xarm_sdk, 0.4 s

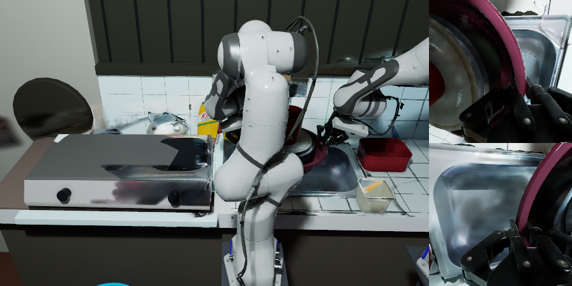R 463 2 242, 6 29 -95, -1 96 29, 19. L 456 312 244, 3 -30 -95, -1 95 -30, 20. Camera -837 401 1057, 85 3 -53, 3 -100 0
right.set_servo_cartesian([463.4, 2.3, 241.9, 162.9, 3.4, 179.5])
right.set_gripper_position(185)
left.set_servo_cartesian([455.9, 311.9, 243.9, -162.5, 1.3, -178.9])
left.set_gripper_position(192)

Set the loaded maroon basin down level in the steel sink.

right.set_servo_cartesian([509.4, -16.9, 203.4, 161.2, 3.8, 178.9])
right.set_gripper_position(0)
left.set_servo_cartesian([507.8, 290.9, 202.2, -163.7, 3.5, -179.0])
left.set_gripper_position(3)
